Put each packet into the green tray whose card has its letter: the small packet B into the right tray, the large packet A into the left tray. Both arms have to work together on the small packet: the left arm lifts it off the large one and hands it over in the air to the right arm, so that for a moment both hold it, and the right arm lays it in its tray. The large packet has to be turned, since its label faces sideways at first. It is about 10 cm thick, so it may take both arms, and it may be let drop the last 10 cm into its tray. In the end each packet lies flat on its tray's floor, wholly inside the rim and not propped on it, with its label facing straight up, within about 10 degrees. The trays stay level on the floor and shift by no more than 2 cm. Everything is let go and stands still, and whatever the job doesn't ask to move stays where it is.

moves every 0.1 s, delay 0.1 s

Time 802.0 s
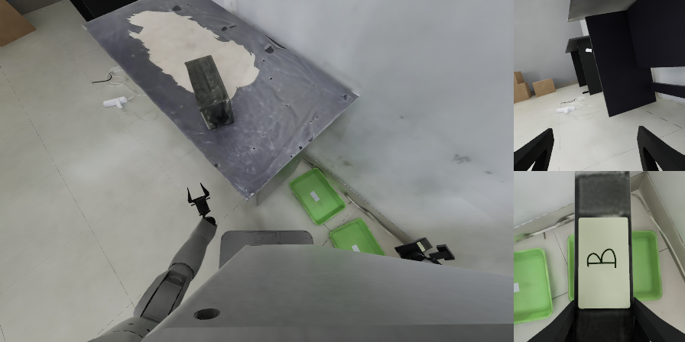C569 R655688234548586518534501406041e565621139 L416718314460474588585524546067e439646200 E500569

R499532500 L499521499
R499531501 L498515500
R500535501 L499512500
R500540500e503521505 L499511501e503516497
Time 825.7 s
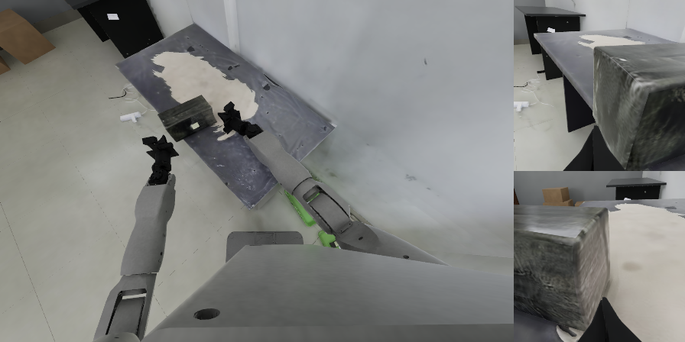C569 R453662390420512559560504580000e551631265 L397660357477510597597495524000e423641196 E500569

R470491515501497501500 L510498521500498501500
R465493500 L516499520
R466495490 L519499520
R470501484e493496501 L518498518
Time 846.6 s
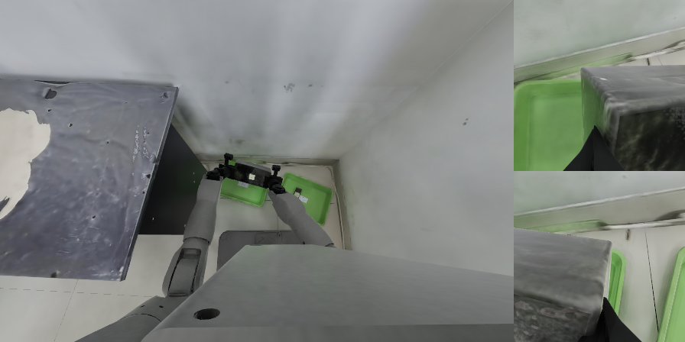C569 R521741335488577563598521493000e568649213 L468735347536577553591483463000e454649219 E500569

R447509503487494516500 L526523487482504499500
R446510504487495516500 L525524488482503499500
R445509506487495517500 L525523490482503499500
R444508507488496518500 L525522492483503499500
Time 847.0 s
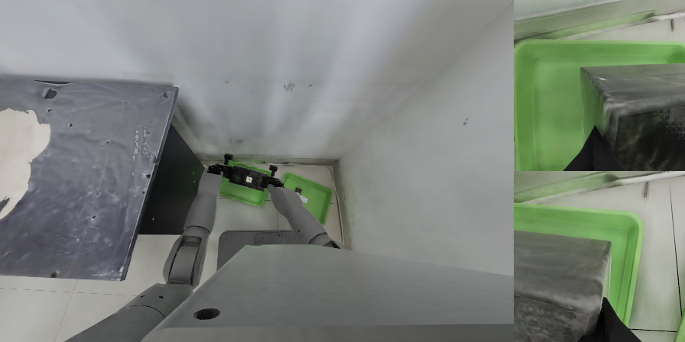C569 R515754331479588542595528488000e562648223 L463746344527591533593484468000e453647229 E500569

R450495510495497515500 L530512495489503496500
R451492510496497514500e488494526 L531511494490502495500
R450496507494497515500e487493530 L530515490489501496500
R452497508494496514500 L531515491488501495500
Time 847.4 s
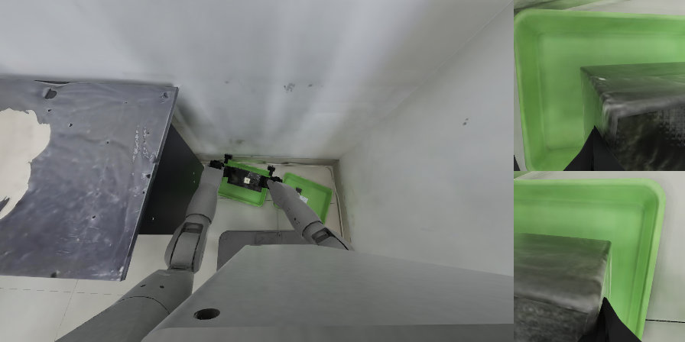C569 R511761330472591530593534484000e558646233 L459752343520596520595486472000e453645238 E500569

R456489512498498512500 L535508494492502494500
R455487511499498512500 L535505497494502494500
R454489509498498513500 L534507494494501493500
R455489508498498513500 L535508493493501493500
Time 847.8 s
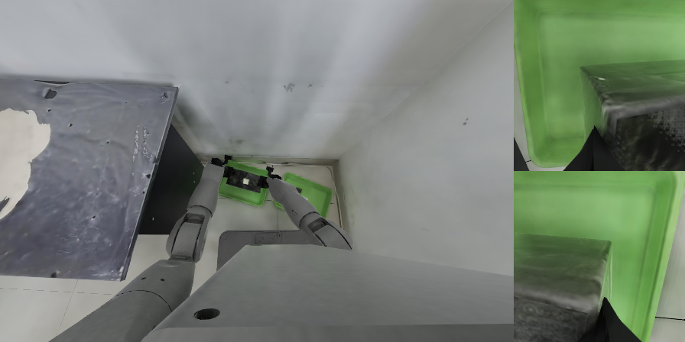C569 R509765330469592523592535483000e556644241 L457755342517598512595487473000e454643245 E500569

R456487509498499513500 L536506495494501493500
R456486510499499512500 L536504496495501493500
R456485511499499512500e488491519 L536505496495501493500
R455486510499499512500e488490521 L536506495495501493500
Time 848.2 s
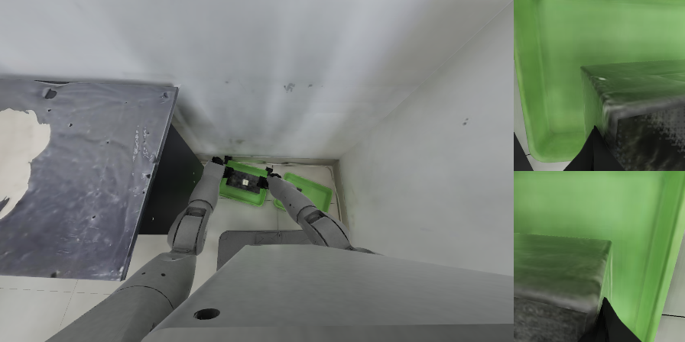C569 R508768329467593517591536480000e554641247 L456758342514599506596488474000e455641250 E500569

R458484512501499512500 L537504496496500492500
R461481514503499511500 L540501497498501492500
R460480512503500511500 L539500496498501491500
R459481510503499511500 L539501494498501491500
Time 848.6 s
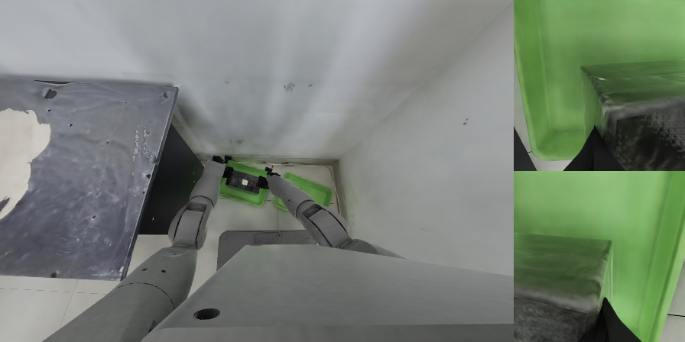C569 R508769329466593515591537480000e553640251 L456758342513599504596488475000e456640253 E500569

R459481511503499511500 L538501494498501491500
R459481511503499511500 L538501494498501491500
R459480511503499510500 L539501494498501491500
R458480511503500510500 L538501494498500491500
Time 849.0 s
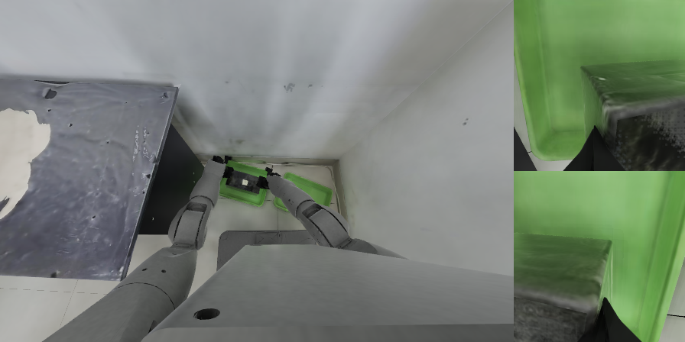C569 R508769329465593515591537480000e553640251 L456758342513599504596488475000e456640253 E500569

R458480511503500510500 L538501495498500491500
R459480510503499510500 L538501495498501491500
R459481510503499511500 L538501494498501491500
R458481511503500511500 L539500495498501491500
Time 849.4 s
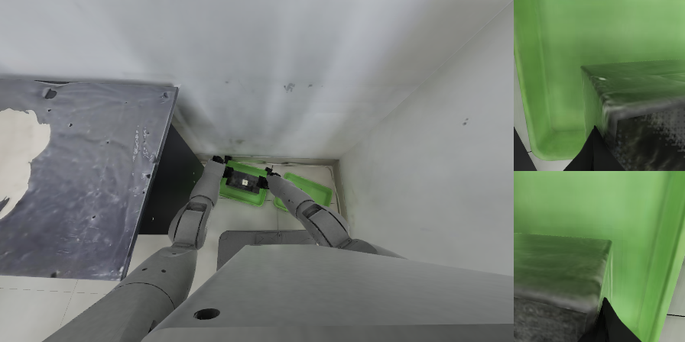C569 R508769329466593515591537480000e553640251 L456759342513599504596488475000e456640253 E500569

R459480511503500511500 L539501494498501491500
R459480511503499510500 L538501494498500491500
R459480511503499510500 L538500495498500491500
R459480511503499511500 L539501494498501491500
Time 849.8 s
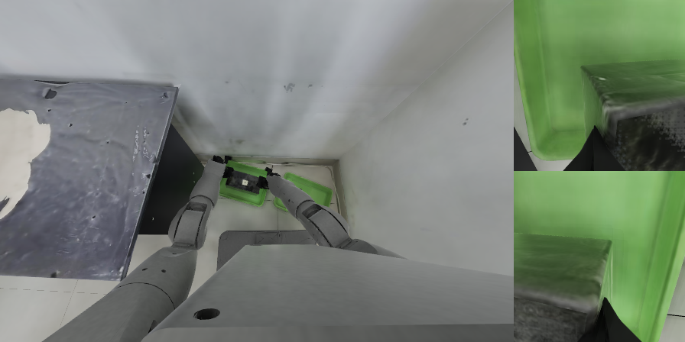C569 R508769329466593515591536480004e555641249 L455759342513599504596489475004e455640253 E500569

R459480511503499511500 L539501494498501491500
R473482508502499509540 L524499498499500492540
R488484504502500508540 L509497502499500494540
R492485503502500508540 L505496503499500494540
R497489500502500506531 L501496505500500496530
R505491499501500503518 L493496505500500498517
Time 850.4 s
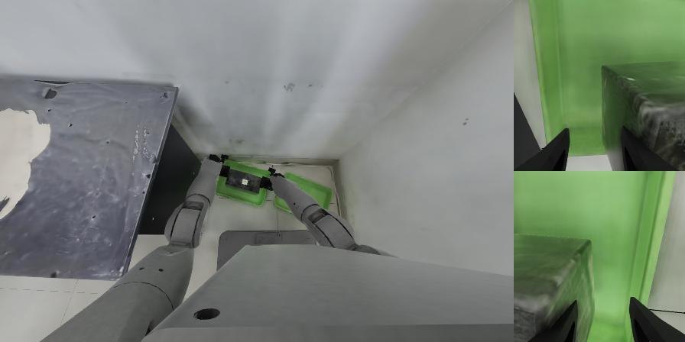C569 R514768328467593515591536480050e559643246 L449757344512599505596489475051e453639254 E500569

R507494498500500503508 L490496506500500499508
R501496499 L495498504
R498497501 L499499504
R499492500503500500500 L503493500503501499500
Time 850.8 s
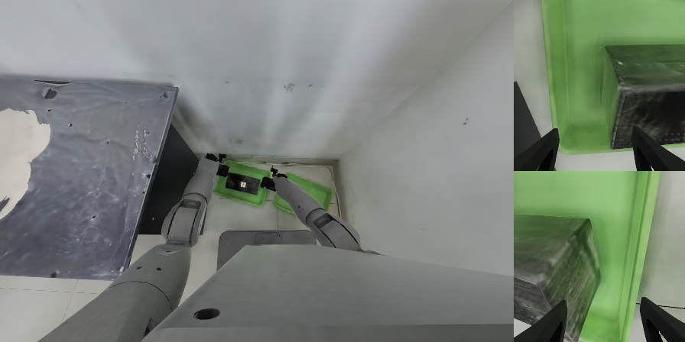C569 R515766328464592516590538480058e563645240 L448756345514599505596488475058e451639253 E500569

R502487497506501499500 L505488497505501499500
R509476490511502499500 L511477489510502497500
R517473481513502497500 L512470482514502496500
R517482481509501498500e529509454 L505479482510502497500e493516446
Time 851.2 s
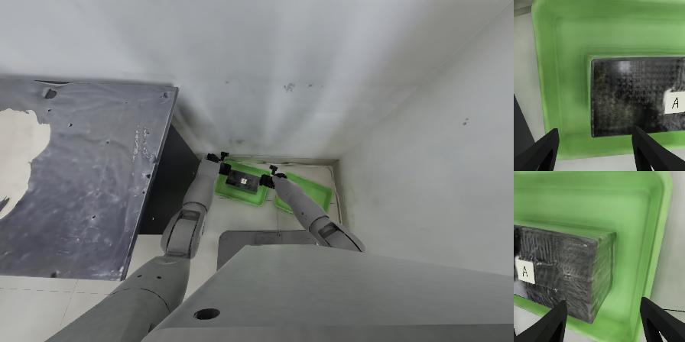C569 R515755329466590529590540484058e569647230 L453748345518597516595487471058e450643241 E500569

R516476483512501497500e528506455 L509473481512502497500e495514442
R517467487515502496500 L514467482515503496500
R510469490513501498500 L514473486513502497500
R507482488508500499500 L509481487509501498500e500505465
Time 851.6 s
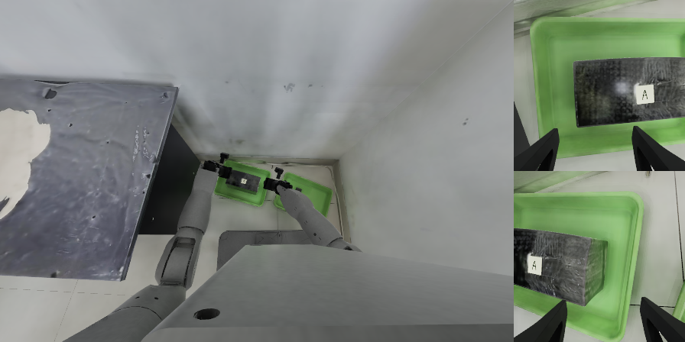C569 R521743325470583546591540488058e578649214 L458735340524592532593487466058e448648223 E500569

R506496490503500499500 L502493492504500499500
R504499496 L500499498
L499500502
L499499502
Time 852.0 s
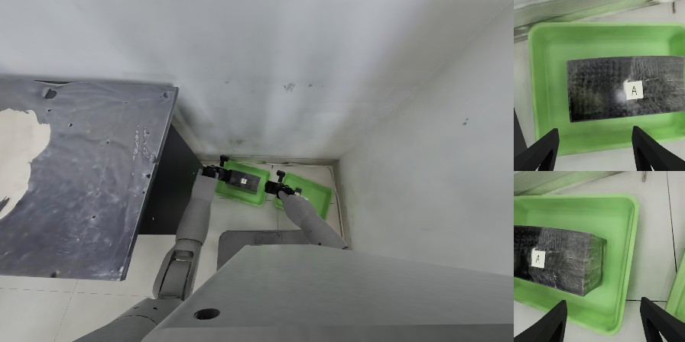C569 R522743321470583547591539489058e581649208 L458734337525590535593487466058e448648216 E500569

L499499502
L499500502
L498501502
L499500501
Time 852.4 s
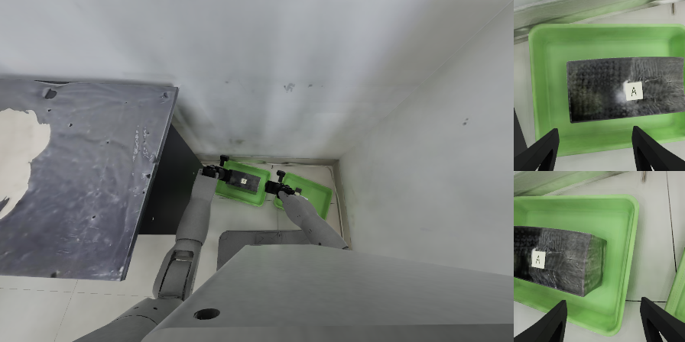C569 R522742322470583547592539489058e581649208 L459734337525590535593487466058e448648216 E500569

hold
hold
hold
hold
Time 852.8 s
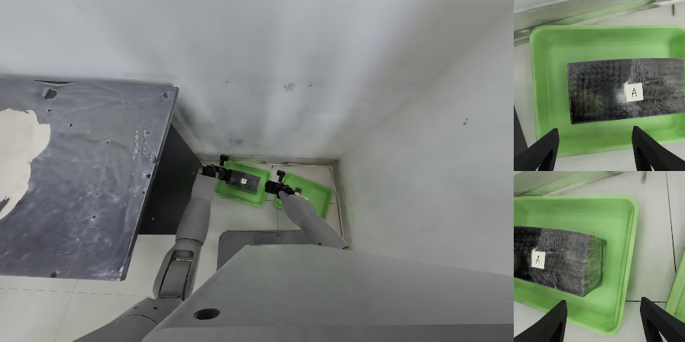C569 R522742322470583547592539489058e581649208 L459734337525590535593488466058e448648216 E500569

L500502499
hold
hold
hold
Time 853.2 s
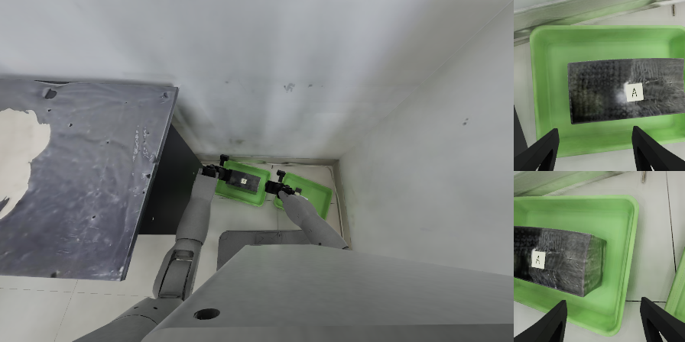C569 R522742322470583547592539489058e581649208 L458734337525590535593488466058e448648216 E500569

hold
hold
hold
hold
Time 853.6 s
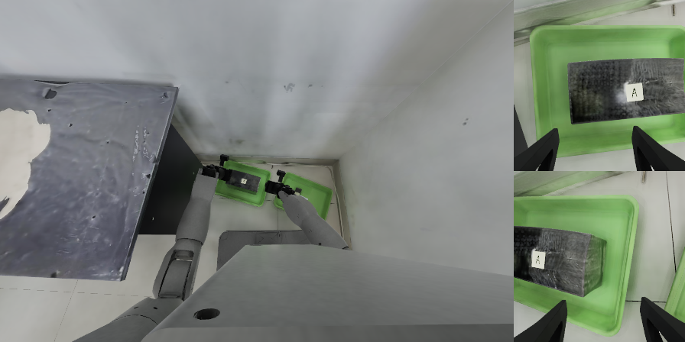C569 R522742322470583547592539489058e581649208 L458734337525590535593488466058e448648216 E500569

hold
hold
hold
hold
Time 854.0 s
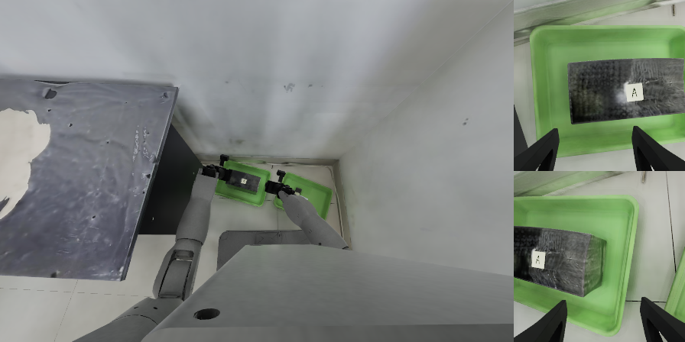C569 R522742322470583547592539489058e581649208 L458734337525590535593488466058e448648216 E500569

done
